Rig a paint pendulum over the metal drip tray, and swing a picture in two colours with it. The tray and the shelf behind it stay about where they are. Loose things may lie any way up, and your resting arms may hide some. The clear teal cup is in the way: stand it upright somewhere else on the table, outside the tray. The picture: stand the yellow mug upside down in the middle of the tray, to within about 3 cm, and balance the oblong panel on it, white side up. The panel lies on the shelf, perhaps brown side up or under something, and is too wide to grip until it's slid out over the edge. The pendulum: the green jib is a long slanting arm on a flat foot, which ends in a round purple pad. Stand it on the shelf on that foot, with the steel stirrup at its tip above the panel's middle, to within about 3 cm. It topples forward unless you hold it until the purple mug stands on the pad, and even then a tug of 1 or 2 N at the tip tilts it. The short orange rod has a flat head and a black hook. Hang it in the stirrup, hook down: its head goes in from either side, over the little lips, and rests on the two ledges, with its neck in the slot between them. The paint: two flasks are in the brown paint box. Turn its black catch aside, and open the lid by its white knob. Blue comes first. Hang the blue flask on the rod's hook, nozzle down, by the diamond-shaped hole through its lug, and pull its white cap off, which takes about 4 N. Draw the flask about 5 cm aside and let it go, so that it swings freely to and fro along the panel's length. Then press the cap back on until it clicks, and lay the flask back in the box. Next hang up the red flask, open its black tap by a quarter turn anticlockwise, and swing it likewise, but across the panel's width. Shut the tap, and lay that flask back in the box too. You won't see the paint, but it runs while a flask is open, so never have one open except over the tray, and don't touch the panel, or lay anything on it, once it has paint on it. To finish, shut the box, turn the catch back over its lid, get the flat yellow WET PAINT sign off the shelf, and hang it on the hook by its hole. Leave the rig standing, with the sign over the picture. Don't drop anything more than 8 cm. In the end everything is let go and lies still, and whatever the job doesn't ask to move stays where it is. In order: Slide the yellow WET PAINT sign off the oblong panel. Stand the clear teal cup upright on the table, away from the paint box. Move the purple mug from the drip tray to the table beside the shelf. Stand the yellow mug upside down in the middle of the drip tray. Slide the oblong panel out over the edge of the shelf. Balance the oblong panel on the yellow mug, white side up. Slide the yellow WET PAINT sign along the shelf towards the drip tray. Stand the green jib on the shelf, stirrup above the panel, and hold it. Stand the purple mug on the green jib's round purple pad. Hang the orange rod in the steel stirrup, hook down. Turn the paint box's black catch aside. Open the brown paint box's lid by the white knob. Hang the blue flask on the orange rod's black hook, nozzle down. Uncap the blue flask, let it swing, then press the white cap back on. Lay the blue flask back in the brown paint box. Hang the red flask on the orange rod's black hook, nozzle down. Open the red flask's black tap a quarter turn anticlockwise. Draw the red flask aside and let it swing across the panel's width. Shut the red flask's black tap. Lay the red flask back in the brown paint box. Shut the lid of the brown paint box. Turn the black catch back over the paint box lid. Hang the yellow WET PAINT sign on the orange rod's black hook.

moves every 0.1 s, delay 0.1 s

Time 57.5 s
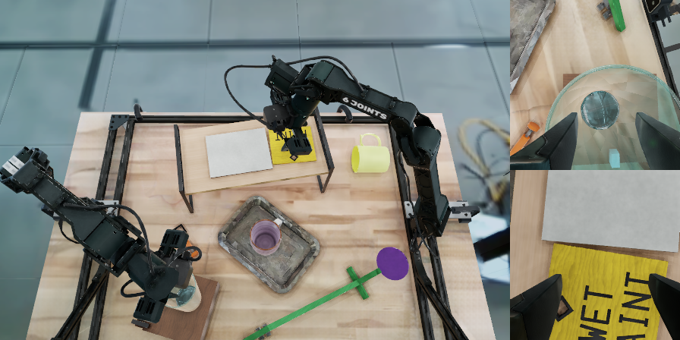C565 R508722372466593489474502596061 L451718276537592484475494403040

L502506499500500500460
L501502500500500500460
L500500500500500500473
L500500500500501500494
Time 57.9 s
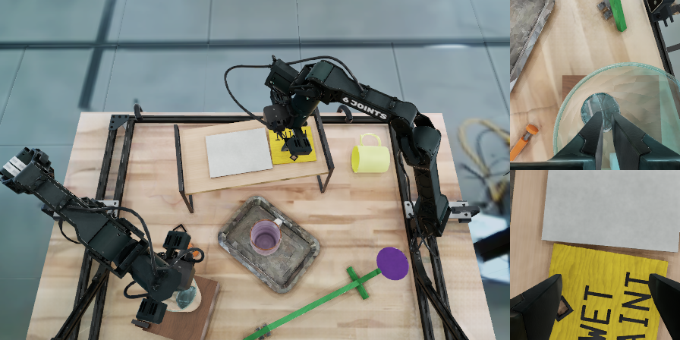C565 R508722372466593489474502596061 L452720276537592484475494403000

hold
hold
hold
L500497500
